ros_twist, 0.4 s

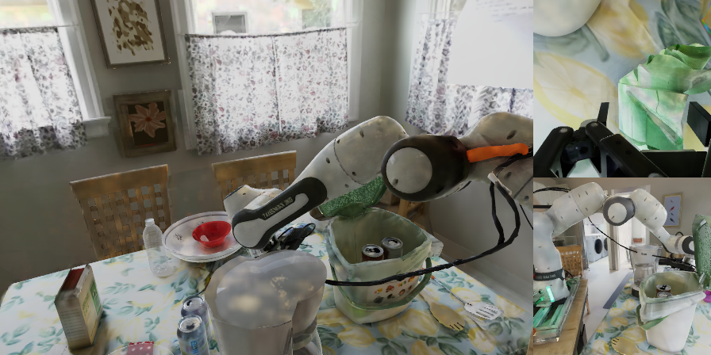R 639 -37 44, -41 -12 -90, -21 98 -3, 74. Camera 169 551 710, 62 -69 -37, -76 -65 -7

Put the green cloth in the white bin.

twist: {linear: {x: 0.000, y: 0.001, z: 0.001}, angular: {x: 0.00, y: 0.00, z: 0.00}}
gripper: {position: 0.074}
